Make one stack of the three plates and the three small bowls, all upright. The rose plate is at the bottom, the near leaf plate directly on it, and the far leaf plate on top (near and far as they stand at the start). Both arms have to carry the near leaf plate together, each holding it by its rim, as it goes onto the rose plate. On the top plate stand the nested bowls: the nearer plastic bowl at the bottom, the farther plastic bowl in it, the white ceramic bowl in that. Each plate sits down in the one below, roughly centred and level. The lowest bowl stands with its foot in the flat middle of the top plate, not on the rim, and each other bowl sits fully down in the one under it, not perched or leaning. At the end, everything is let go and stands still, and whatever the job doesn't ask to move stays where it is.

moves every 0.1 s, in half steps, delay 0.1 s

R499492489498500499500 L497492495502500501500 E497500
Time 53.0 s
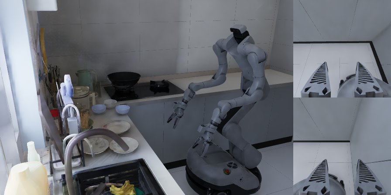C520 R556767784456588485467500594119e674662811 L594769677450586487468496595119e710662702 E500530

R500484479494502500500 L494484492504498501500
R499462451488504498490 L490464480509496505491
R501446433484506497490 L483450474513496506492
R497428413478508497486 L478430459516496509487
R495418398473508498491 L471414455522494511490
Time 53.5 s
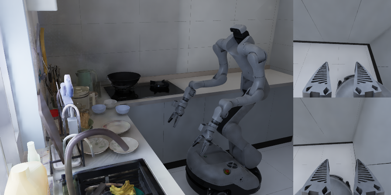C520 R557759773457587478470509595106e675661806 L592761673448585492466488593108e711662699 E500530

R495412393473508498486 L469406448522494511485
R495412393473510498490 L466402449524494512490
R494410389472510497486 L467400447523494514485
R496412389472508497491e496482453 L465400447523494514489
R495410391473508498486e497482457 L467402447524494512485
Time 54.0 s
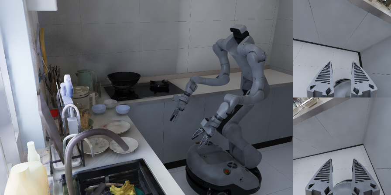C520 R556737745456581461478533592081e675657792 L585737660439579506463464586081e708659687 E500530

R497412394475508498490 L467402447524492512490
R497410387473508498486 L474398431524492510485e510430379
R497410386472508497490 L473388422526490511489e502424383
R497408386472508497486e495492484 L471380413525490512485e494422395
R493414397475510498490 L468382412523490514490e487424412
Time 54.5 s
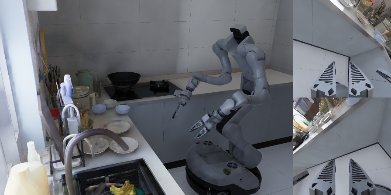C520 R556714716455571445486555582055e675651780 L577714651430569521464442573054e707648666 E500530

R493418403475510498486 L470398419520490511486
R495414398473508498490 L473408434520490511490
R493428412478508497489 L477422448516494509490
R494436422482506498494 L482438458513496506494e488448460
R494456448487504500495 L488456473509496505495
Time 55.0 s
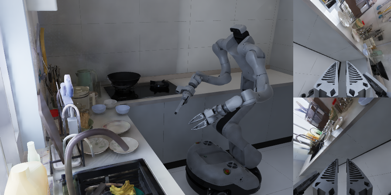C520 R555694691452559434493572569032e674650778 L571690635423557528466426558032e703634651 E500530

R496472467492504499500 L492470472505496504500
R499486485e492510512 L495486488e501478485
R500494494e491512514 L497494495e503484490
R497502503 L501500490
L501500496
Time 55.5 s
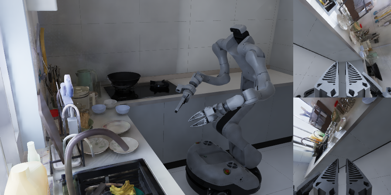C520 R555689685451555433495575566029e673651779 L569685632421554529467423555028e702628647 E500530

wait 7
B504502500
B509503500
B514505500
B518506500
B520507500
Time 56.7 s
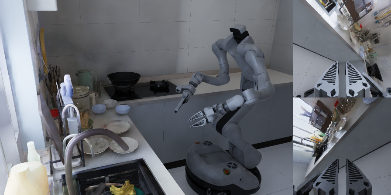C520 R553689684451555433495575566029e672651778 L568685631421554529467423555028e701628646 E500530

B521507500
B521507500
B521507500
B521507500
B521508500
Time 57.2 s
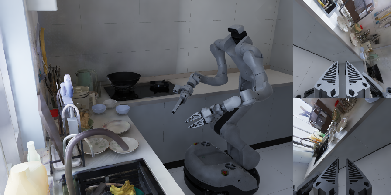C520 R548689681451555433495575566029e667651775 L563685628421554528467423555028e696628643 E500530

B521508500
B521508500
B520508500
B520507500
B520507500
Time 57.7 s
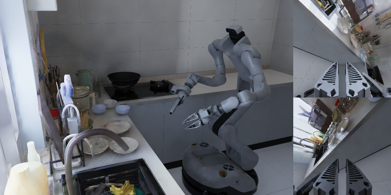C520 R544689677451555433495575566029e662651771 L558685624421554528467423555028e691628639 E500530

B521507500
B521507500
B521508500
B521508500
B521508500
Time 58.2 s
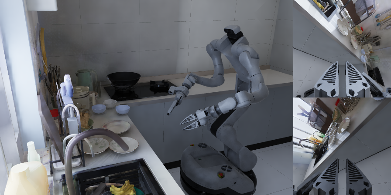C520 R539689673451555433495575566029e657651767 L553685620421554528467423555028e686628636 E500530

B521508500
B521507500
B521507500
B520507500
B520507500
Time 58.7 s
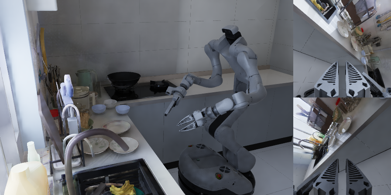C520 R534689670451555433495575566029e652651764 L548685617421554528467423555028e681628632 E500530

B520508500
B521508500
B521508500
B521508500
B521507500
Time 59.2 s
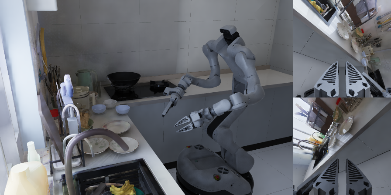C520 R529689666451555433495575566029e647651760 L544685613421554528467423555028e676628628 E500530

B521507500
B521507500
B521507500
B521508500
B521508500
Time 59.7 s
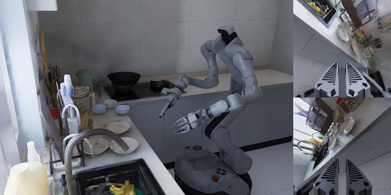C520 R524689663451555433495575566029e642651757 L539685610421554528467423555028e671628625 E500530

B520508500
B520508500
B520507500
B521507500
B521507500
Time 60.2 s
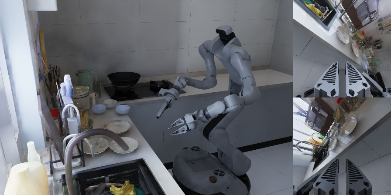C520 R519689659451555433495575566029e638651753 L534685606421554528467423555028e667628621 E500530

B521507500
B521508500
B521508500
B521508500
B521507500
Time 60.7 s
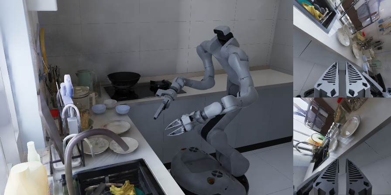C520 R514689655451555433495575566029e632651749 L529685602421554528467423555028e662628618 E500530

B521507500
B521507500
B520507500
B520508500
B520508500
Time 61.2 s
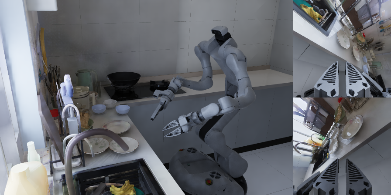C520 R509689652451555433495575566029e627651746 L524685599421554528467423555028e657628614 E500530

B521508500
B521508500
B521507500
B521507500
B521507500
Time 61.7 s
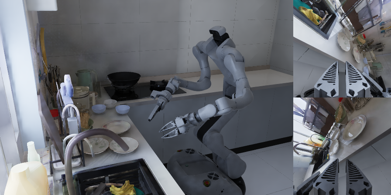C520 R504689648451555433495575566029e622651742 L519685595421554528467423555028e652628610 E500530

B521507500
B521508500
B521508500
B521508500
B521508500
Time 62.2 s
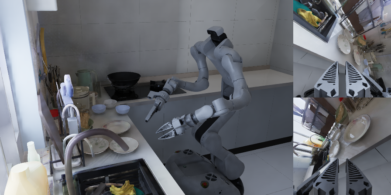C520 R499689645451555433495575566029e617651739 L514685592421554528467423555028e647628607 E500530

B521507500
B520507500
B520507500
B520507500
B521508500
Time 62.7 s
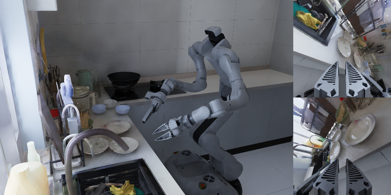C520 R494689641451555433495575566029e612651735 L509685588421554528467423555028e642628603 E500530

B521508500
B521508500
B521508500
B521507500
B521507500
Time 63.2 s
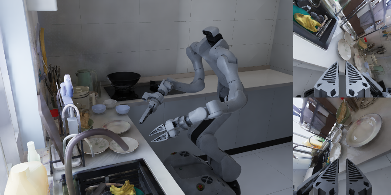C520 R489689637451555433495575566029e607651731 L504685584421554528467423555028e637628600 E500530

B521507500
B521507500
B520508500
B520508500
B520508500
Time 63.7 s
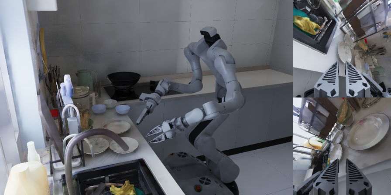C520 R484689634451555433495575566029e602651728 L499685581421554528467423555028e632628596 E500530

B521508500
B521507500
B521507500
B521507500
B521507500
